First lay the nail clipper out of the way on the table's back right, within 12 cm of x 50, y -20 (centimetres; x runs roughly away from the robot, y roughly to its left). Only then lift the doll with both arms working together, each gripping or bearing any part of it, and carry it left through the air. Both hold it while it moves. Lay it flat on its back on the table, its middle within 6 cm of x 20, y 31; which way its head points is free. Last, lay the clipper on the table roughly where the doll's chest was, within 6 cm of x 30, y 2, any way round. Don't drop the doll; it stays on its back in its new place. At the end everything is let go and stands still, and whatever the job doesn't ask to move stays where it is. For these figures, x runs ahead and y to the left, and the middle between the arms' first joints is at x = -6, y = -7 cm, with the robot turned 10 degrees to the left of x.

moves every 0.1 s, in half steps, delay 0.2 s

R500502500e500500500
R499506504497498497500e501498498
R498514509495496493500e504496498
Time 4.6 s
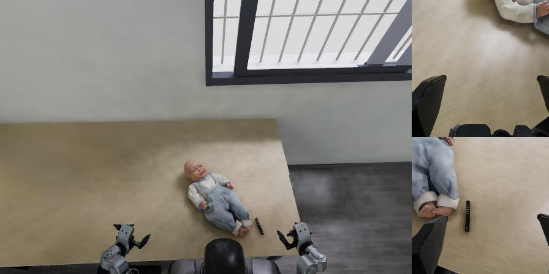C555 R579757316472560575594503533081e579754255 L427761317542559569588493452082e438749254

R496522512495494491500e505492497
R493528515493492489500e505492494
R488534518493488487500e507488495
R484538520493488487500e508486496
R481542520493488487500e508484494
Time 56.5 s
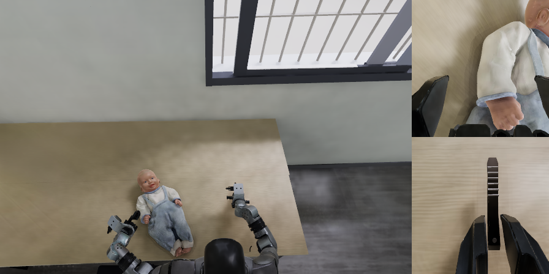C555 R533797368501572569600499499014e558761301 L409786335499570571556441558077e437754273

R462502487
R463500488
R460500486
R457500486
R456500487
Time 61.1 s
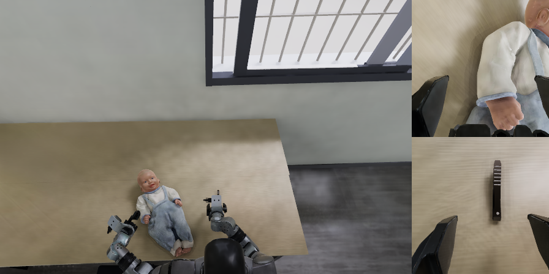C555 R509794354504571570600498497063e542767295 L409786335499570571556441558078e437754273

hold
hold
hold
hold
hold
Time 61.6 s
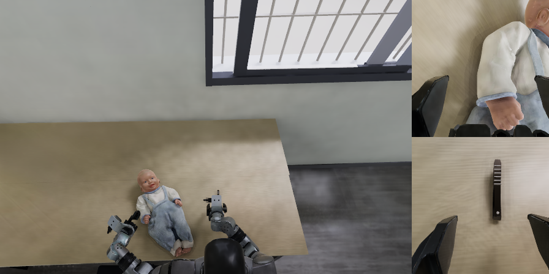C555 R509794354504571570600498496063e542767295 L409786335499570571556441558078e437754273

hold
hold
hold
hold
hold
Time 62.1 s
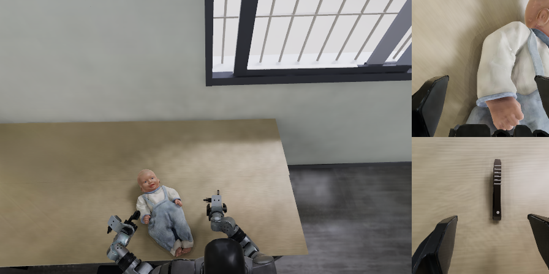C555 R509794354504571570600498496063e542767295 L409786335499570571556441558078e437754273

done
